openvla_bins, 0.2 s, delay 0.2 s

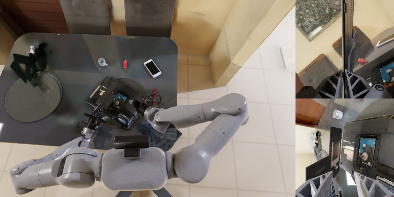R -89 24 1054, -64 -31 70, 51 50 69, 28. L -283 37 1126, 28 -91 30, 75 40 52, 3. Camera 1188, 0 -39 -92

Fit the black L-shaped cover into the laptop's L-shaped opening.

120 130 126 125 126 132 88 128 129 130 135 118 133 0
